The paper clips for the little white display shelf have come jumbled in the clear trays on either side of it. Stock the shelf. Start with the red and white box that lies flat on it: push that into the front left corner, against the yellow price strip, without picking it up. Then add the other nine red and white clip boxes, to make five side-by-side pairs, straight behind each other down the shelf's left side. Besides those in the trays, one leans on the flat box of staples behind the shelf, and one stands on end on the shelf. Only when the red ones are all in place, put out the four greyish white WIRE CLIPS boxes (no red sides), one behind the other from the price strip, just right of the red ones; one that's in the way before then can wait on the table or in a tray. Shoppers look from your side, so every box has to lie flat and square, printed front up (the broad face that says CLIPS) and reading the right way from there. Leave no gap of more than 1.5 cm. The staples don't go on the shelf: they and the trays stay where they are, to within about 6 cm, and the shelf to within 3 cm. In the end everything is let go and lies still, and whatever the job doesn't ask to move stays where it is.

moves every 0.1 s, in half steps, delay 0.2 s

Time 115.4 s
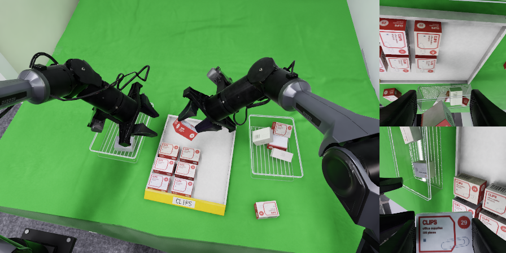C559 R499640331433574500573566483050 L478642332553585502510492599048

R509550502503504454500 L423520512529504539500
R509548506505506454500 L424514516531504538500
R511544512509508455500 L429506521532504536500
R510540516513508454500 L432500525534506534500
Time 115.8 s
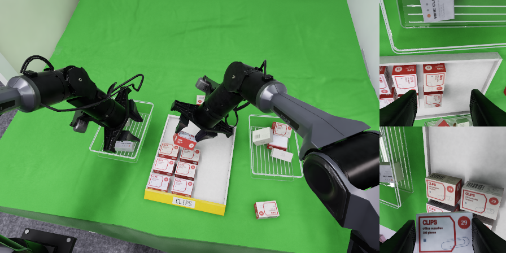C559 R499649328455589497588543482050 L465646331531594512517482597048

R509534523520510457500 L436494528537508531500
R508528527522510459500 L441488529537510531500
R503522534527510462500 L462490522536552535500
R500518537531510463500 L481494516533592540500
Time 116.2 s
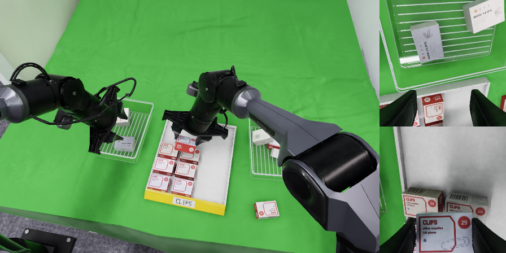C559 R499655329478597504596522481050 L454645334515595528525469592048

R492510540534510466500 L494500509530624547500
R486506542537508470500 L499502506529634549500
R480498543540506475500 L499502506528632547500
R480494539539504480500 L499500506525620542500
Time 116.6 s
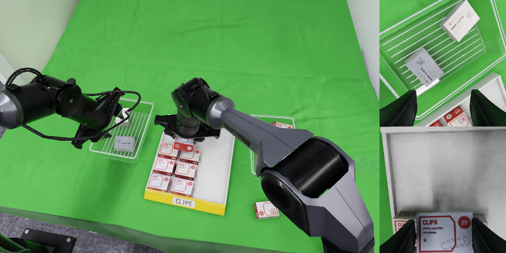C559 R498658333496598517597508479050 L451645335512593534569467565048

R483492534532504485500 L499500506520596535500
R484492530527502490500 L499500506516574527500
R485492526523500493500 L499502506512556520500
R485492524521500493500 L497502507512550518500
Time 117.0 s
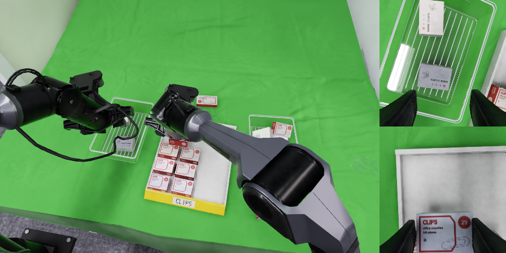C559 R494659337508594534597500477050 L450645336516592535599483501048

R484492522519498494500 L497502505510548518500
R484490520520498496500 L497502505510546516500
R486490519520498496500 L497502505510544516500
R489492517516498497500 L497502505508530510500
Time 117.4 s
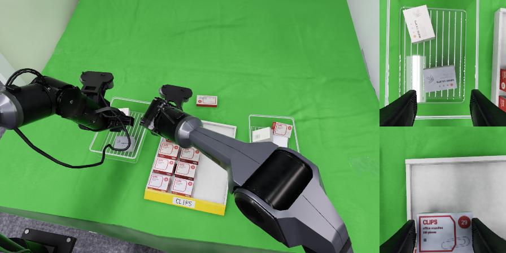C559 R492659339511590541597499476050 L450645336517592535597491477048

R495494513510498498500 L497502505505516505500
R499496513506498499500 L497502505503504503500
R498494511 L497502505
R498494511 L497502505
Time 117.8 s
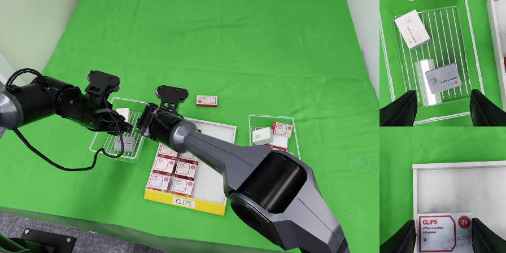C559 R491659340512588546597499476050 L450645336518592535592497461048

R500494510 L495502507
R500496510 L497500507
R499496506 L497502505
R501498504 L499500504
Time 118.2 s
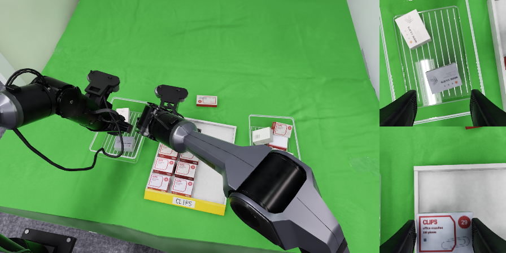C559 R490658341512587547597499477050 L450645336517592535592497461048

hold
hold
hold
hold
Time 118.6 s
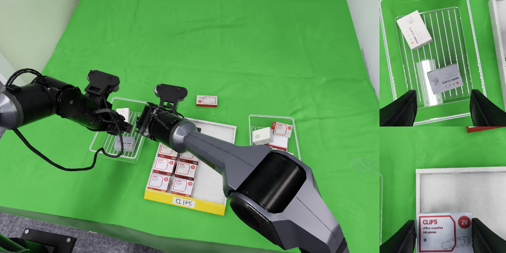C559 R490658341511587548597500477050 L450644337517592536592498461048

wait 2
R500510500
R500522500502500500500
R500520500
R503524497
R503526495501500496500
R503528495
R503528493
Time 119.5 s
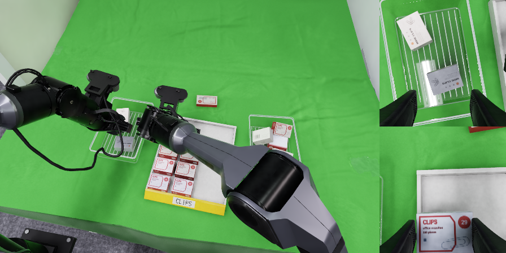C559 R490660342511586550597501477050 L450644337517592535592498461048

R500526492
R498526492
R498522492
R498516492
